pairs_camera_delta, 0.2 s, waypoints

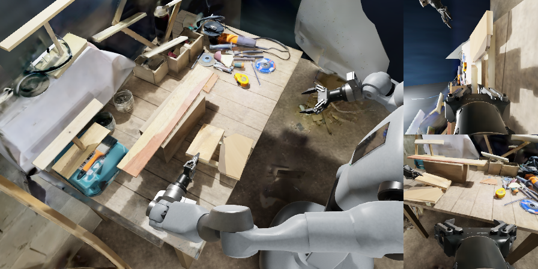R 429 -138 1285, -79 15 60, 24 -82 52, 102. L -13 88 1206, 40 -63 67, -8 70 71, 17. Camera 1130, -1 -54 -84

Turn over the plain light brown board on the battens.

L: position x=+2 y=-8 z=-11 rotation rx=+0.8 ry=+0.4 rz=-0.3 grip=-17
